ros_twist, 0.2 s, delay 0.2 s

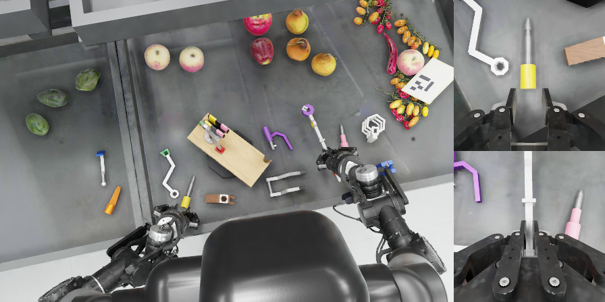R 360 -307 60, 50 11 -86, 26 -96 2, 10. L 224 154 54, 38 -15 -91, -37 -93 0, 33. Camera 95 30 1314, 23 -2 -97, -9 -100 0

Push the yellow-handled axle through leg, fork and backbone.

right_twist: {linear: {x: 0.000, y: 0.000, z: 0.000}, angular: {x: 0.00, y: 0.00, z: 0.00}}
right_gripper: {position: 0.000}
left_twist: {linear: {x: 0.028, y: -0.009, z: -0.071}, angular: {x: 0.00, y: 0.00, z: 0.00}}
left_gripper: {position: 0.034}
